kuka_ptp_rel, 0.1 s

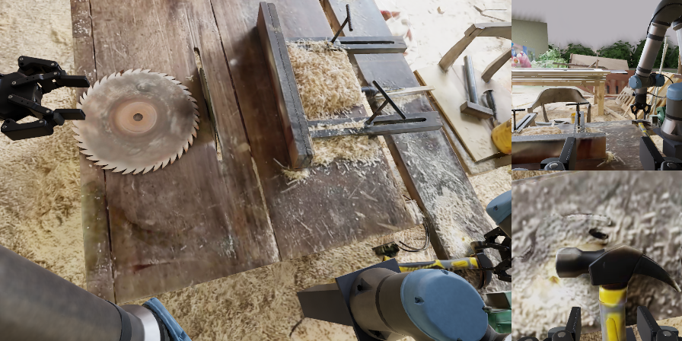R joints -159 -104 -144 -23 91 34, 3 -668 -44, 0 0 -100, -97 23 0, 52. L joints -59 -115 -92 -151 42 -181, 472 195 280, -21 -98 0, -98 21 0, 58. Camera 126 71 724, 33 -24 -91, -29 -95 14

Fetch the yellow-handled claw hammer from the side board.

R: PTP_REL {A1 -0.10, A2 -0.25, A3 -0.01, A4 0.25, A5 -0.01, A6 -0.09}
R: GRIP(52.7)
L: GRIP(57.5)
